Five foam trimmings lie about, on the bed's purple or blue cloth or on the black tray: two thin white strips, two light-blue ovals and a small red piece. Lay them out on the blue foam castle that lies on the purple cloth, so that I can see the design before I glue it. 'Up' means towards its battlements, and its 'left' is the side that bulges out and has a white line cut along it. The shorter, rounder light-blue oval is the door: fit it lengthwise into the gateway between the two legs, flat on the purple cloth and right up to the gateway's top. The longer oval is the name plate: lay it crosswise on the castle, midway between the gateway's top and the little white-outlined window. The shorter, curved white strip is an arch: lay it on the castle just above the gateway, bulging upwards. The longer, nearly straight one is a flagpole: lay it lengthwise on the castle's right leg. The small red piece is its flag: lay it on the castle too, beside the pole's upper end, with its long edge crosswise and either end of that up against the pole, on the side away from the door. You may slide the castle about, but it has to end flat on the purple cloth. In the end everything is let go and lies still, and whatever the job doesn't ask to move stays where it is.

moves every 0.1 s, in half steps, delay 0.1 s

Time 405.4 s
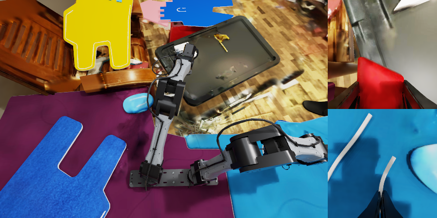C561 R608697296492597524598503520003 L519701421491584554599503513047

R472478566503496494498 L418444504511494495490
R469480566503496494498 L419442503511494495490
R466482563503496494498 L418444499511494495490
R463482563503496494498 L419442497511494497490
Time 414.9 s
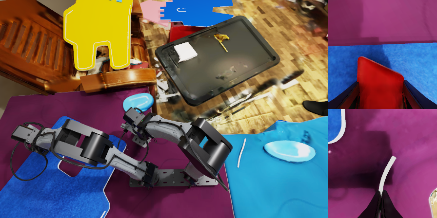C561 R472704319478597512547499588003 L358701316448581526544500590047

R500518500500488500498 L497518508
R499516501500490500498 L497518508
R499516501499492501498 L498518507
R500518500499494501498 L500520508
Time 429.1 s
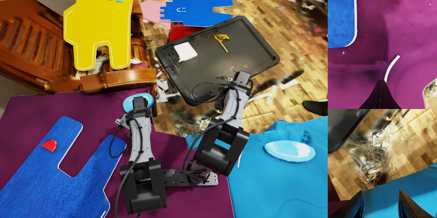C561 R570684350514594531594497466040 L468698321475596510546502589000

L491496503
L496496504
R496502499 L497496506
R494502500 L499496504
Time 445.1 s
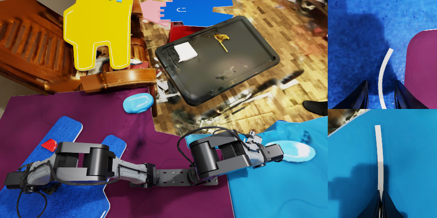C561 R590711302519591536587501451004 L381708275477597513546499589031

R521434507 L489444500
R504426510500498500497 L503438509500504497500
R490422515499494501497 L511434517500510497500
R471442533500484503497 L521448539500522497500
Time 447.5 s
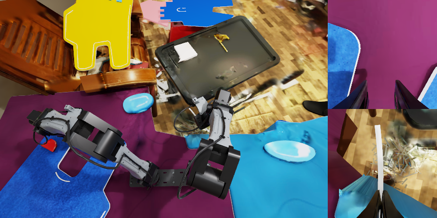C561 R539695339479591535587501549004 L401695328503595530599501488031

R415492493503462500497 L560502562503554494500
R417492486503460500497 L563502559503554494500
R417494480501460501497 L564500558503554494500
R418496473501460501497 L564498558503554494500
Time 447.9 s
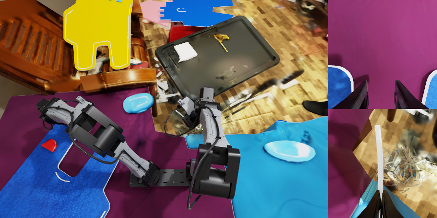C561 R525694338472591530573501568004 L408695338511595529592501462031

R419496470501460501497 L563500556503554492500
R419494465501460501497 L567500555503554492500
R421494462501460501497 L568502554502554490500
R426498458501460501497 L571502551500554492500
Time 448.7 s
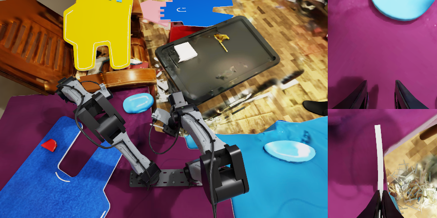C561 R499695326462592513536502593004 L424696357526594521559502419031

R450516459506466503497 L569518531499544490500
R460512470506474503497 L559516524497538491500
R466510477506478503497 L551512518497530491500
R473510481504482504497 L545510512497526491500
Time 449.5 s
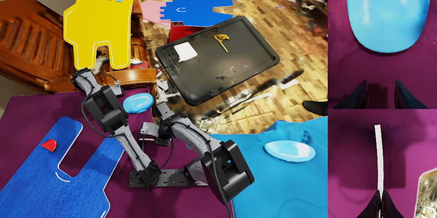C561 R488700316460591503511501599004 L435700366532594512531502405031

R489504491503492503497 L528506498494510491500
R489506488501492501497 L530506499494512491500
R488508484501490501497 L532508502494512491500
R490506490501492501497 L533506499494510491500
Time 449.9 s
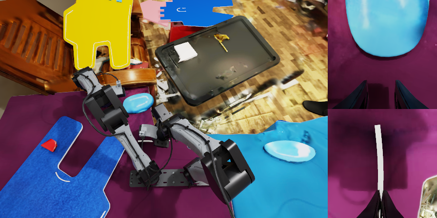C561 R486700314459591502507501600004 L436700367533594511527502404031

R494506494 L527504496494508491500
R496504499 L523502495496506493500
R496504499 L521502493496504493500
R497502497 L521502493493502493500
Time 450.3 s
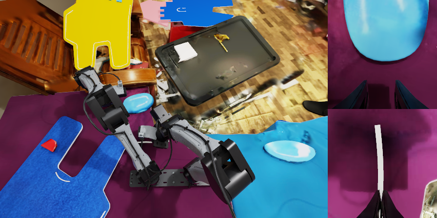C561 R486701314459591502505500600004 L437701368533594510524502403031

R497502497 L521502493493502493500
R497502497 L521502493493502493500
R497502497 L521502493493502493500
R497502497 L521504490493502493500
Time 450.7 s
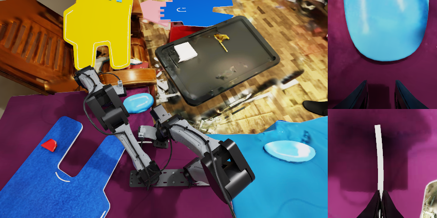C561 R486701314459591502505500600004 L437701368533594510524502403031

R497502497 L520504492494502494500
L520504492494502494500
L521504490494502491500
L520504492496502493500
L521504490494502494500
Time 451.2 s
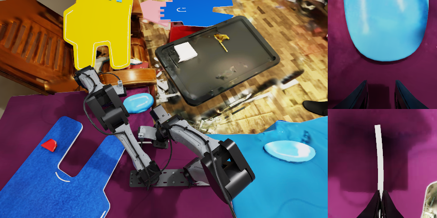C561 R485701313459591502504500600004 L437701368533594510524502403031

L521504490493502493500
L521504490493502493500
L520504492496502493500
L521504490493502493500
L521504490493502493500
L520504492494502494500
L521504490493502493500
L521504490493502493500
L521504490494502494500
L520504492496502493500
L521504490493502493500
L521504490493502493500
R501506501 L523510492493502493540
R501512501 L524516491493500493540
R501516501 L526520489493500493540
R501516504 L527526491493500493527
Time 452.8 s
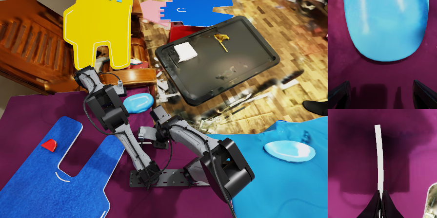C561 R485702313459591501504501600004 L437701368534594510524502403076

R500514506 L526526492494500491517
R501514507 L526524495496500493500
R501514507 L526526492494498494500
R500514508 L527526493493498493500
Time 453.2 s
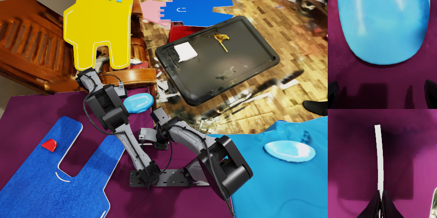C561 R486705312459591500503501600004 L438704367534594509523501403097

R498514507 L526524495494498491500
R498514507 L523524495496498493500
R500514508 L524530491494498491500
R500514508 L526530489493498493500
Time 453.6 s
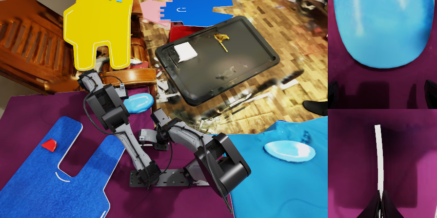C561 R486708312459591500503501600004 L439706367534594509524501403097

R500514508 L523526492493498493500
R500514508 L523524492493498493500
R500516508 L524526491493498493500
R500510508 L524528491492498491500
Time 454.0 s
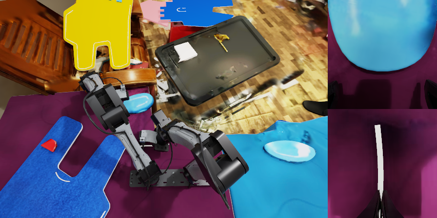C561 R486711312459591500502501600004 L439708367534594509524501403097

R501506507 L523528492493500493500
R500500500500500500497 L500500500500500500500
L500500500
hold
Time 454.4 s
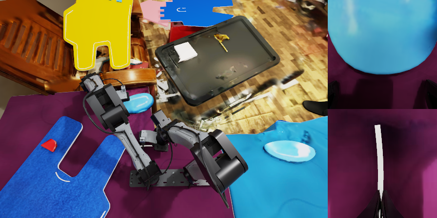C561 R485711312458591500502501600004 L439711367534594509524501403097

L507498499
L509498497
L509498497
L510498496
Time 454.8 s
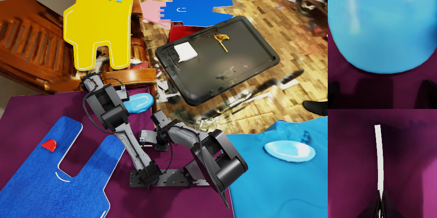C561 R485711312458591500502501600004 L439711368533594510524502403097

L513498496
L518500496496502496500
L523500495494502494500
L527502493493502493500
L530502493493502493500
L535504494492502491500
L531508495492502491500
L526512495492500491500
L520516495492500491500
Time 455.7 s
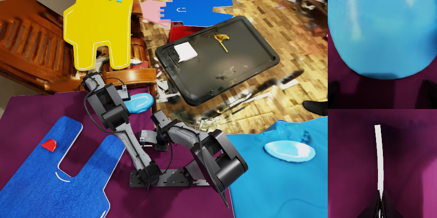C561 R485711312458591500502501600004 L440711369534594509523501403097

L518518496493498493500
L518520496494498491500
L518524499496500493500
L518528499496500493500
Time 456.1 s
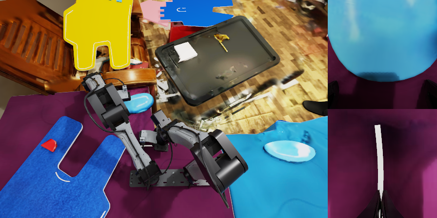C561 R485711312458591500502501600004 L440712369534594508523500403097

L518532499496500493500
L500500500500500500500
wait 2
L504500501
L507504502
L508504500
L516506499
L520506498499498499500
L526506495
L533508494496498499500
L535508494
L541508494494500497500
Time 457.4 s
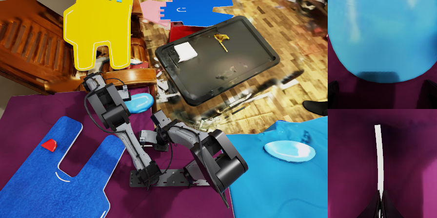C561 R485711312458591500502501600004 L441711369533594510524501403097

L543508492494500497500
L538508491494498497500
L538508494494498494500
L537508492494498494500
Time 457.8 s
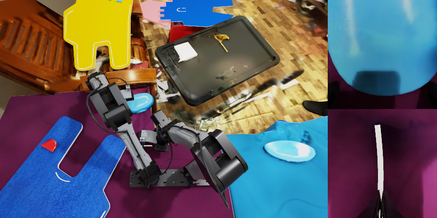C561 R485711312458591500502501600004 L444711369532594509524501403097

L538508494496500496500
L538508494496500496500
L537506495496500496500
L537504495494500494500
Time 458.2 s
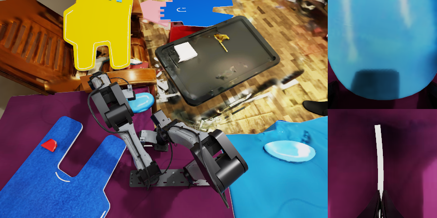C561 R485711312458591500502501600004 L446712370532594509524501403097

L533504494494500494500
L528504492494500494500
L524504491496500496500
L521504490497498494500
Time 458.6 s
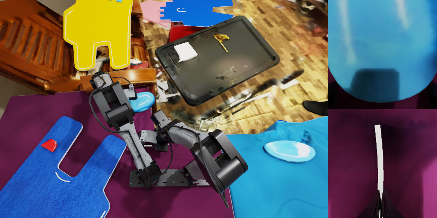C561 R485711312458591500502501600004 L448712370532594509524501403097

L521504490497498494500
L520504489496500496500
L521504490496500496500
L520504489496500493500
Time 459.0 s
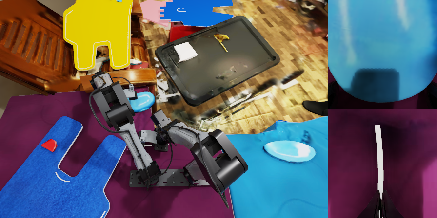C561 R485711312458591500502501600004 L448712370532594509524501403097

L520504489496500493500
L521504490496500496500
L521504490494500494500
L521504490497500494500
L520504489497500494500
L521504490494500494500
L521504490494500494500
L519504490497498494500
L517504492497498494500
L511504495497496494500
L506502497497494494500
L510502499497494494500
L518502502497494494500
L525502503497496494500
L528502503497496494500
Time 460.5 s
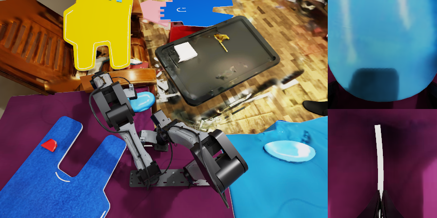C561 R485711312458591500502501600004 L448712370532594509526501403097

L534502503497498494500
L535502502497498494500
L535502499497498494500
L530502496497498494500
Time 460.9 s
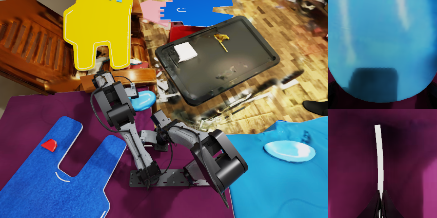C561 R485711312458591500502501600004 L450712372532594510527501404097

L526502495497498494500
L524502493497498494500
L524502493497500494500
L524502493497500494500
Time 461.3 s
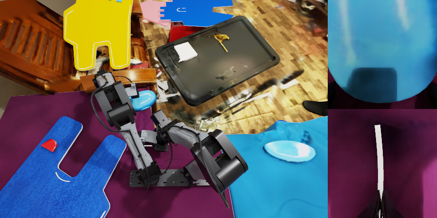C561 R485711312458591500502501600004 L450712372532594510528501404097

L524502493497500494500
L524502493497500494500
L524502493497500494500
L524502493497500494500
L521502493497500494500
L519502493
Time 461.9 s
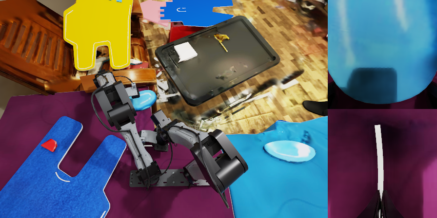C561 R485711312458591500502501600004 L451712372532594510528500404097

L514502495
L511502495
L511500495
L510504496497498497500
L509508494497496497500
L507508496497490497500
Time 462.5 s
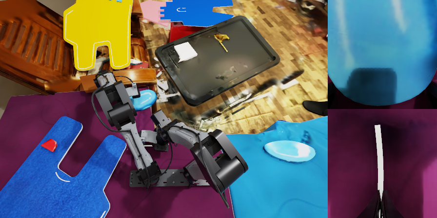C561 R485711312458591500502501600004 L452712372533594510529500404097

L504510499497488497500
L511510500497490497500
L517510503499492499500
L520510503
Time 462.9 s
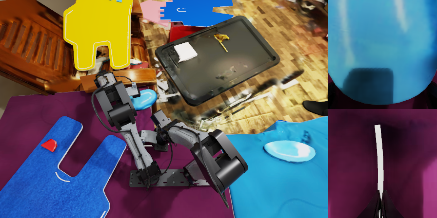C561 R485711312458591500502501600004 L452712372533594511533500406097

L523510503
L523508503
L521506502
L517506500
